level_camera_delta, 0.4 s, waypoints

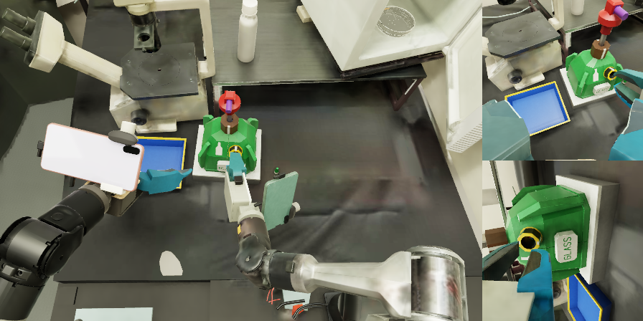R 17 698 352, -10 47 88, -3 88 -48, 16. L -149 586 308, 28 57 77, 94 2 -35, 26. Camera 846, 4 89 46, 100 -5 0

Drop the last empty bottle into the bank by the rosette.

R504492491501499499501 L500500500500500500499
